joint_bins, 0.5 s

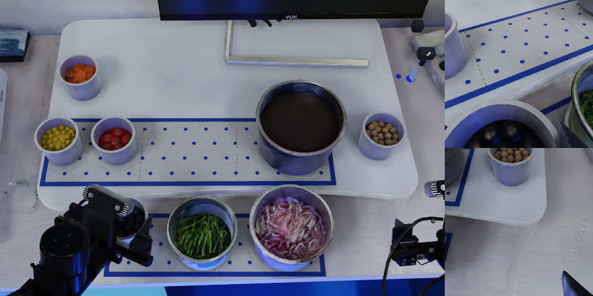R joints -15 51 41 -31 -15 -12, 286 -328 123, 74 6 -67, 8 -100 -1, 87. L joints -24 74 25 26 -1 1, 339 145 55, 81 -39 -44, -42 -91 1, 78. Camera -2 -2 857, 50 -2 -86, -2 -100 1

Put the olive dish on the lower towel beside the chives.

130 194 158 154 114 110 254 132 168 104 192 132 130 160
